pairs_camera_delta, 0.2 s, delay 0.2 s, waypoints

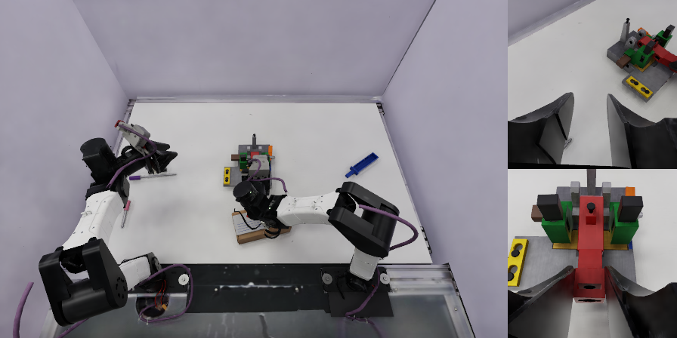R 5 25 879, -1 -66 75, 100 -1 1, 30. L -258 -59 782, 69 -54 49, 72 60 -35, 39. Camera 853, 1 -51 -86

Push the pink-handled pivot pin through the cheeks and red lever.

R: position x=-2 y=-3 z=+1 rotation rx=+0.0 ry=+0.0 rz=-0.2 grip=-30 | L: position x=+0 y=+0 z=+0 grip=-1
